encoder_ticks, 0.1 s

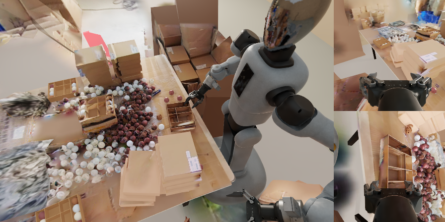R joints -130 67 44 130 -59 11 -23, 238 -251 51, 68 27 -68, 71 -1 71, 78. L joints 143 -53 -114 -122 -52 35 51, 297 462 334, 75 -29 -59, -37 -93 -2, 102. Camera 528 584 1138, -10 -60 -80, -99 17 -1
570,2805,2550,3522,1380,2169,1782,78,3674,1440,752,654,1458,2444,2634,102

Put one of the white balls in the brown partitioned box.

556,2778,2596,3585,1426,2164,1709,58,3674,1440,752,654,1458,2444,2634,102
